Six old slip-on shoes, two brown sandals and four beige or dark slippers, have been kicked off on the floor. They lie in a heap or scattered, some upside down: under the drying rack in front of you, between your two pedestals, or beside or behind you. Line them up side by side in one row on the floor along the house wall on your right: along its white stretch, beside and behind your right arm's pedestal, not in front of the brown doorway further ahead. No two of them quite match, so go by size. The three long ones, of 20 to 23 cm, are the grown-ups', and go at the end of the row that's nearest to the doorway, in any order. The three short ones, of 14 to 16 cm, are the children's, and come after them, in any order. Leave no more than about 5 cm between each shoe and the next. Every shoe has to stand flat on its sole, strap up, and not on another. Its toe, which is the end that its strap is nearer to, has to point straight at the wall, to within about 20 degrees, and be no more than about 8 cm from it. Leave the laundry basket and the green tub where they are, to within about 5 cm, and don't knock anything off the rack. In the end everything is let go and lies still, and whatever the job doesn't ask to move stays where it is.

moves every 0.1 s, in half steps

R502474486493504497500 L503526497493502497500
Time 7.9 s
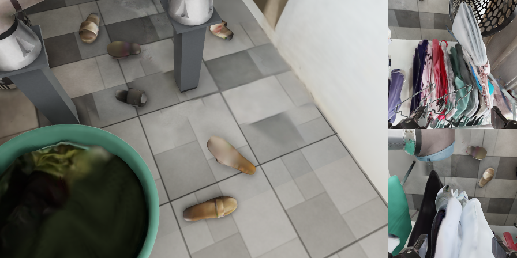C564 R465547485483587545408502461088 L370473448454558567414489450087

R505446472484508496500 L507554494485506494500
R510398446470516489500 L513602490472510490500
R512358425458522487500 L517642485462516486500
R513328408448526485491 L522674483453520482500
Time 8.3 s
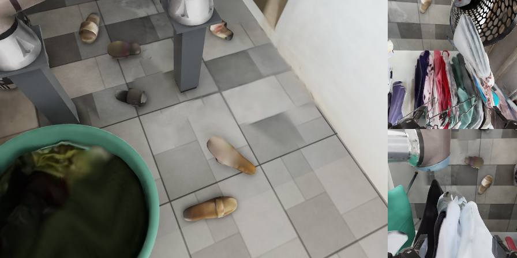C564 R467537479488592536406501466088 L371484447458566562412488454087

R511310398442530482491 L526692480449524481500
R505302391439530481483 L530706480446526479500
R498298386439532481483 L531714478443528480500
R483306382441530480480 L535720484441532480500
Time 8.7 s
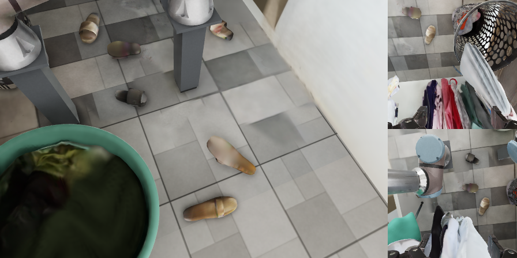C564 R468513467499599513403502478076 L375508445470582549407487466087

R469312378444530478483 L536726487441536481500
R451338369453526473480 L541728496442540484500
R440358360460522470482 L542730503441542486500
R436396343475514466489 L548728509444546489500
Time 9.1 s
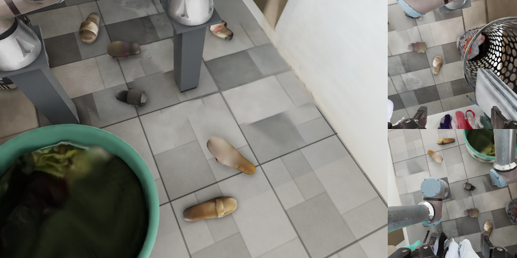C564 R463493451510599492401509488058 L379535444483593531402488485087

R436426328488508462491 L552728515447548493500
R453462309503500462500 L556722522451550497500
R470490294513496464500 L558716527454550500500
R496522288522490468500 L558704527458550502500
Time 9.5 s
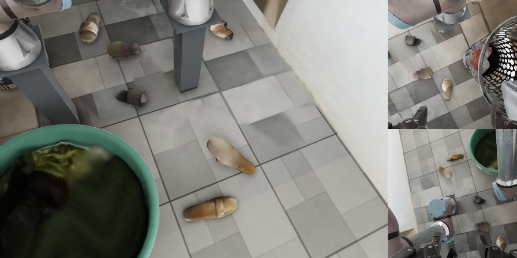C564 R456486432523597489403522489053 L385558446490598516401489505087

R519544286528486475500 L557694529464550502500
R540568291532484481500 L553680529468548504500
R555586298533482488500 L548670529471546503500
R569602310532484492500 L544658529474544504500
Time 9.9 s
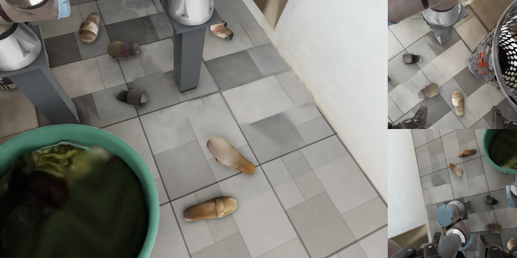C564 R459493404534594504407534486053 L392584450490600502405490529087

R579616318530484495500 L541650531477542503500
R585630330529486499500 L536642533479540504500
R588638338526486500500 L534638534480538502500
R591648347523488501500 L528632536480536502500
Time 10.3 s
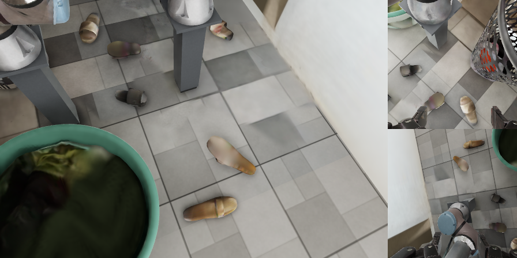C564 R468508382535592517408537485053 L396601454489599494411493545087

R590656354523488503500 L526626537480534500500
R589662362520490504500 L521622537480532500500
R589668366517490505500 L516618539481532499500
R587674372515492506500 L513614542481530499500
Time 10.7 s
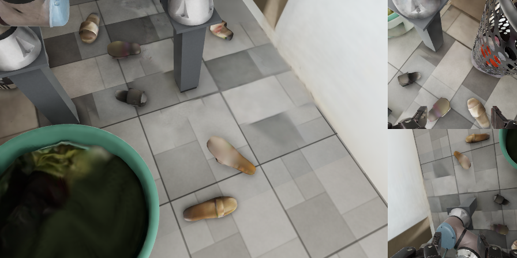C564 R478527365532591527409537484053 L399616459487598488418497557087

R584678377514492508500 L508612543482530497500
R581682380512492507500 L505610545482528497500
R578686383509494508500 L501610548482528497500
R574688386507494509500 L498610551482528497500
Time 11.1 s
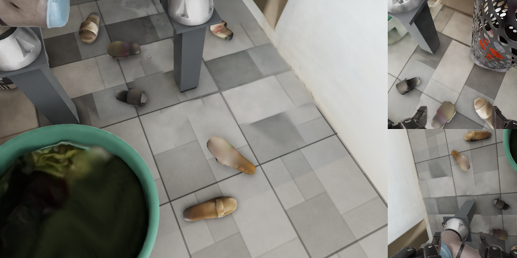C564 R487546352529590532408536483053 L400627464487598482425502566087

R573692390507494509500 L494610556483526495500
R569694393504496510500 L491610557484526496500
R568698396504496510500 L488612558484526496500
R566700400502496512500 L486612559484526496500
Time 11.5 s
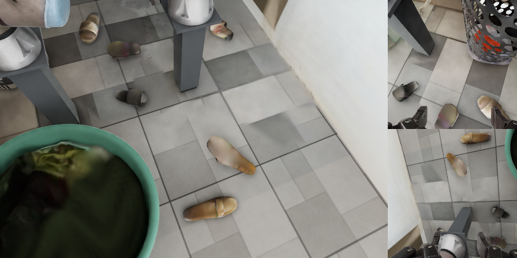C564 R496572337524591535407532482053 L399642471486596476433509574087

R565702404500496511500 L483614560484526496500
R566704406498496510500 L483616560486526496500
R565704408497498512500 L481618561488526497500
R563706412495498511500 L481620561490528498500
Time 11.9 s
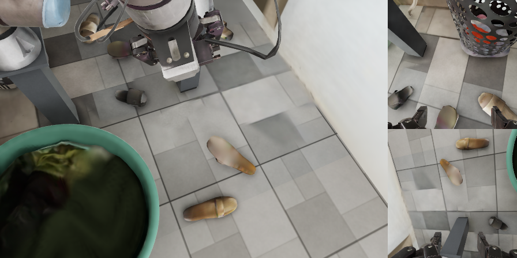C564 R503593326520591535406528481053 L397654477485595473441514580087

R564706414495498511500 L481620561492528499500
R563708418493498512500 L480622559492528499500
R564710421493498512500 L480624559494528500500
R563712422491498511500 L480624557495530502500
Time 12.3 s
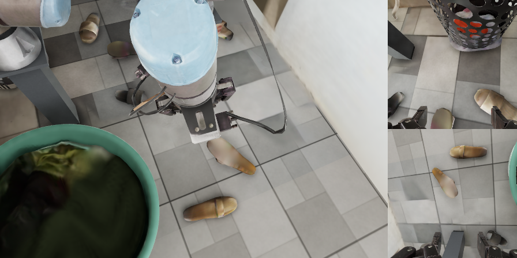C564 R511621315515593532405522479053 L395670485482594471452517586087

R564712425489498511500 L481626555497530503500
R563714429489500511500 L482626553498532504500
R564714431487500510500 L483628551501532503500
R563714433485500511500 L482626547503532503500
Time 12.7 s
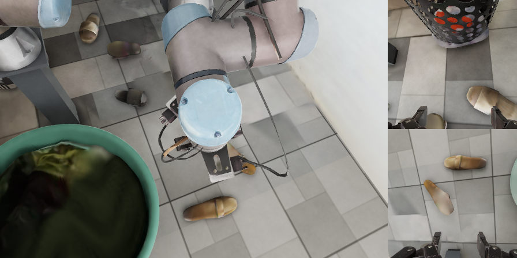C564 R519647306511595528404517478053 L392685492478594473463518591087

R562716435485500511500 L483626545505532504500
R563716438483500510500 L484622543508532506500
R562718441481500509500 L484620539510534507500
R561718443479500509500 L484618537513534505500
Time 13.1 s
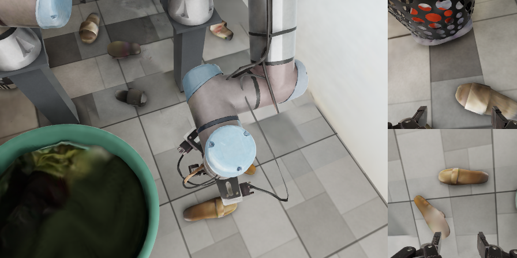C564 R527672298507598521403512477053 L390700497472594479476514596087

R562720446478500510500 L483616534513534505500
R561720448476500510500 L484612532515536506500
R561720448475500509500 L485610531517536507500
R556706454475500507500 L486602527517534507500
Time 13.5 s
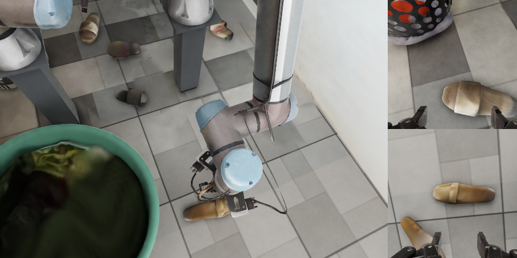C564 R533696292503599513403506476053 L389712501468594488488509599087

R554694460475500507500 L488594523517532507500
R544660469479500504500 L490578518513526505500
R537632474483500504500 L492564514511522505500
R525588482488500502500 L494542508507514503500
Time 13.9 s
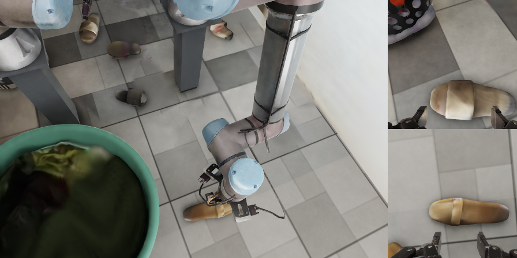C564 R539719287500600503403501476053 L387723504465594499501502600087

R515556489493500501500 L498528506504508502500
R509530495 L498516504
R505516498 L499508502
R503508499 L500504500
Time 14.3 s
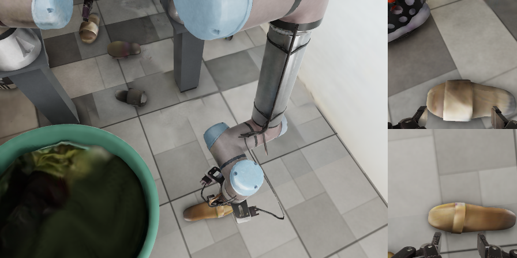C564 R541724286500600501403500476053 L387725504465594501503500600087

R503504499
hold
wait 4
R496524500
R492550499
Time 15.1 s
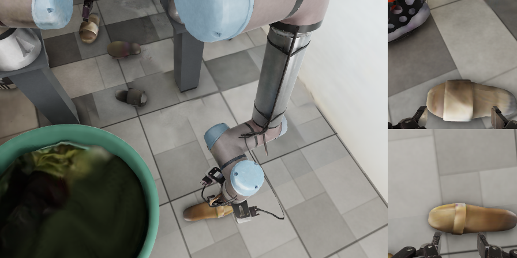C564 R541725286500600500403500476053 L387725504465593501504500600087

R492586499
R492612499
R494614500
R496608500
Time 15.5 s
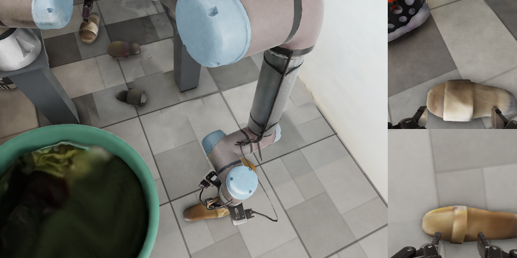C564 R540735286500600500403500476053 L387725504465593501504500600087

R497586501
R497568501
R497550501
R498538499
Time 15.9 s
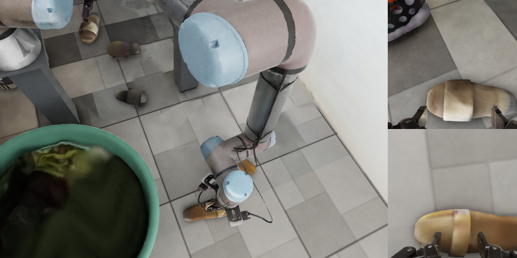C564 R540746286500600500403500476053 L387725504465593501504500600087

R498524499
R498512499
R500502500500502500460
R500496500500502500460
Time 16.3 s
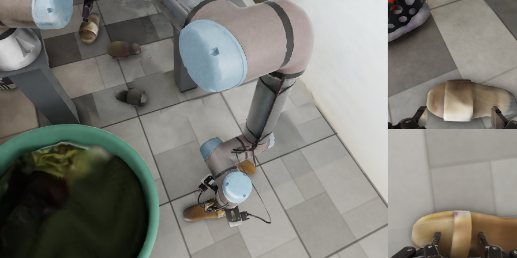C564 R540748286500600500403500476053 L387726504465593501504501600087

R500492500500502500460
R500490500
R500486500500500500460
R500484500500500500474
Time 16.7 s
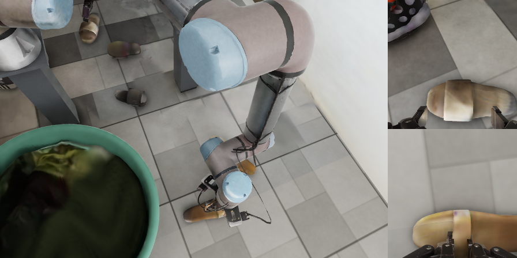C564 R540747286500600501403500476018 L387726504465593501504501600087

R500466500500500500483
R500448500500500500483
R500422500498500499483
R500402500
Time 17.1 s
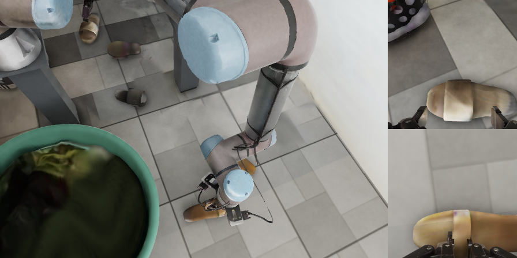C564 R540742286500600500403500476017 L387725504465593501504500600087

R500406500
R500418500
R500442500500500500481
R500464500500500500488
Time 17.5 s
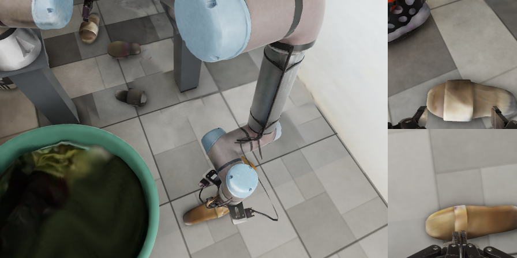C564 R540732286500600500403500476002 L387725504465593501504500600087

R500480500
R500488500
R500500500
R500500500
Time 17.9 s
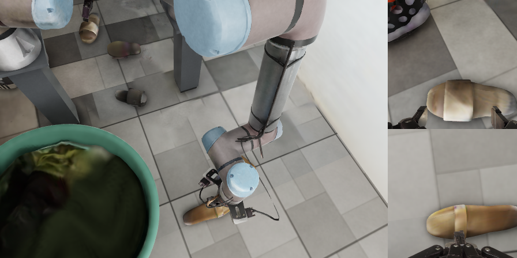C564 R540731286500600500403500476000 L387725504465593501504500600087

hold
hold
R498506499500498500540
R497512501500494500540
R496524500500488500540
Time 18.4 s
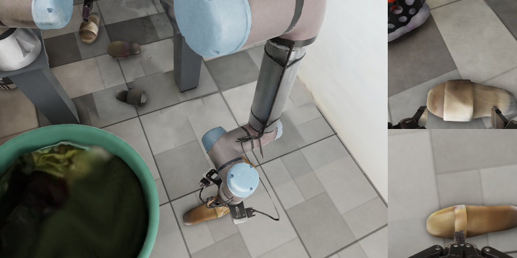C564 R540731286500600500403500476000 L387725504465593501504500600087

R493534501500484500540
R489542500500480500540
R487548499500476500526
R489560500500482500513
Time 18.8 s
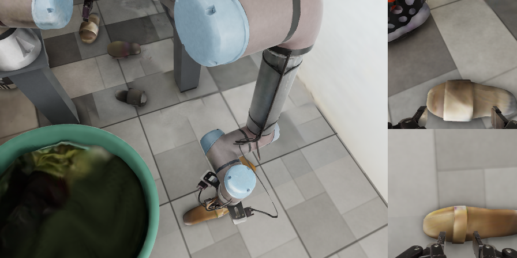C564 R539736286500600500405500468044 L387725504465593501504500600087

R494570500500486500513
R496572500500492500500
R497570501
R497558501
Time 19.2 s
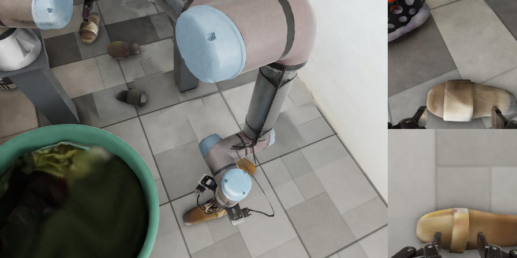C564 R539744286500600500407500464052 L387725504465593501504500600087

R497546501
R497530501
R497518501
R498508499500500500460
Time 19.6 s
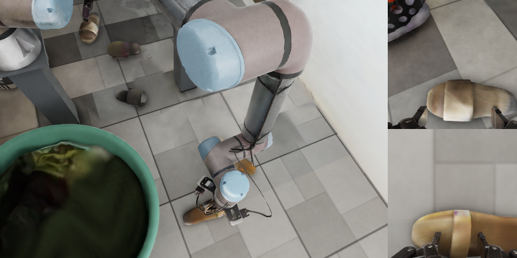C564 R538748286500600500407500464052 L387725504465593501504500600087

R500502500500500500460
R500498500500500500460
R500494500
R500490500500500500460
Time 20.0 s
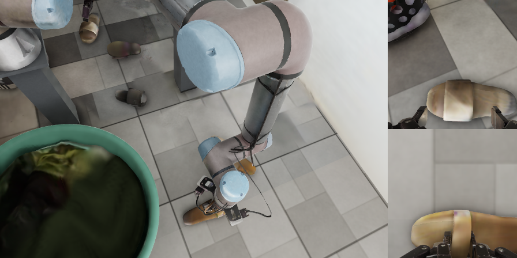C564 R538748286500600500407500464022 L387725504465593501504500600087

R500486500500500500474
R500466500500500500482
R500448500500500500483
R500422500500500500483
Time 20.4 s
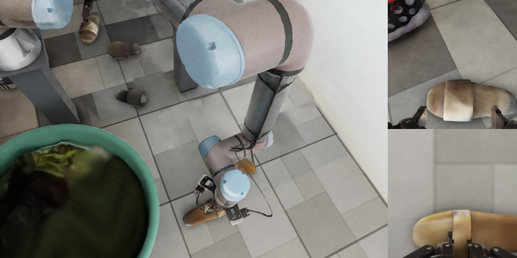C564 R538745286500600500407500464017 L387725504465593501504500600087

R500402500
R500404500
R500412500
R500438500
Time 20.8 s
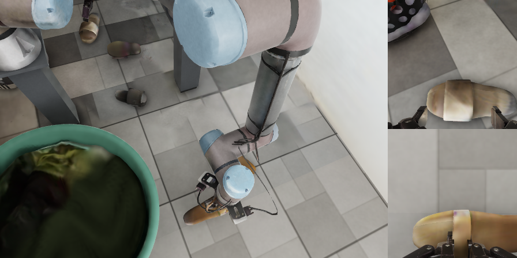C564 R538735286500600500407500464017 L387725504465593501504500600087

R500460500
R500476500
R500486500
R500492500
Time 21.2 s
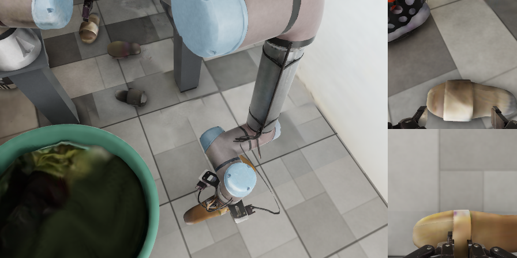C564 R538731286500600500407500464017 L387725504465594501504500600087

R500494500
R500498500
hold
hold
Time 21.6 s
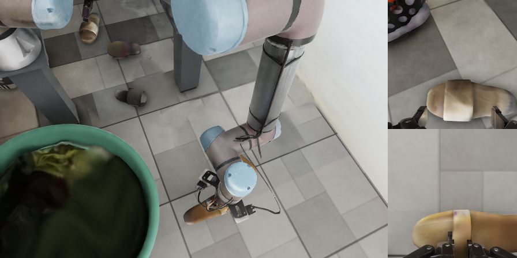C564 R538730286500600500407500464017 L387725504465594501504500600087

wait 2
R520494519
R541488541501500503490
R577474580503500503490
R607462611504502506490
R628456634504502506490
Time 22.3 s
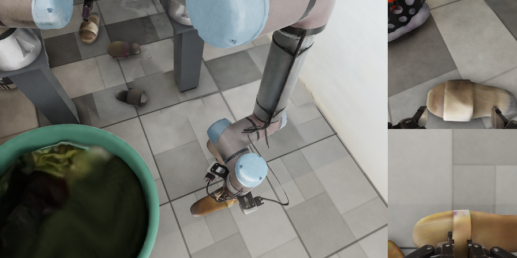C564 R546728294499600501407499464017 L387725504465594501504500600087

R639454650503502508490
R643456660503500508490
R644458667501500507490
R642462673502500505490
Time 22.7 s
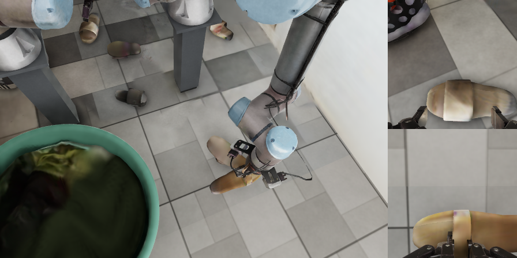C564 R563722313495600503407497464017 L387725504465594501504500600087

R640466677
R639472680500500504490
R638478682
R635486685
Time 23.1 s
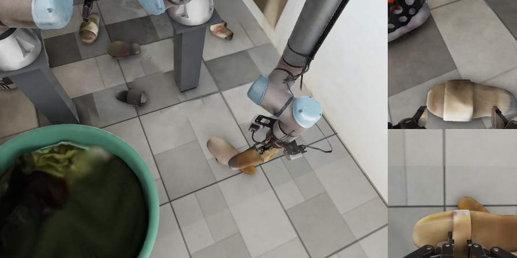C564 R580719334494600503407495464017 L387725504465594501504500600087

R632490686
R629496689
R628500691
R624506694
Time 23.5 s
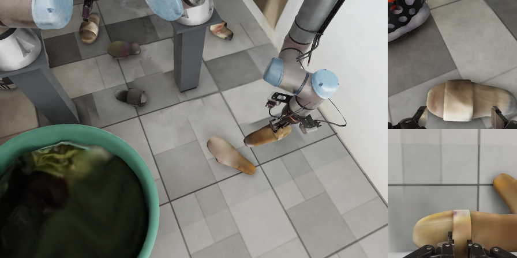C564 R594718354493600503407494464017 L387725504465594501504500600087

R624510696499500497490
R619518696
R614524698498500495490
R612534697498500495490
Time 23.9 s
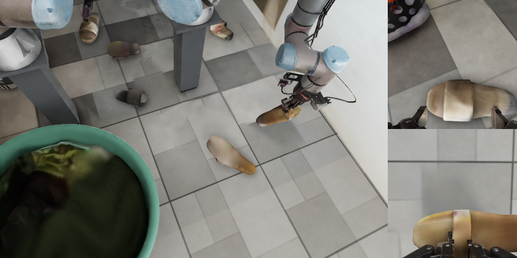C564 R611720379494600502407495464017 L387725504465594501504500600087

R612540697499500493490
R607558695497500492490
R604574691497500492490
R582600654497500492490
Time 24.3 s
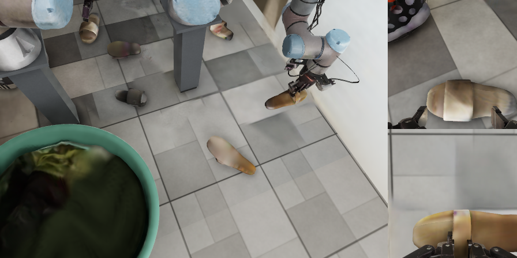C564 R625726403497600501407498464017 L387725504465594501504500600087

R562622620498500495490
R539620577
R521612543
R510590524
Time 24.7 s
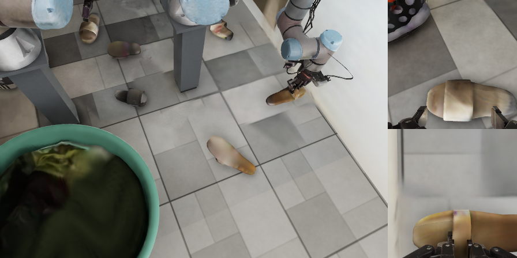C564 R631740414499600500407499464017 L387725504465594501504500600087

R504572510
R500550504500500500520
R499532502500500500520
R499520502500500500520
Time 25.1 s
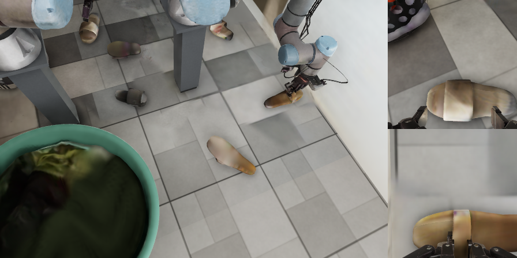C564 R631746415499600500407499464017 L387725504465594501504500600087

R500512500500500500520
R500506500500500500515
hold
hold
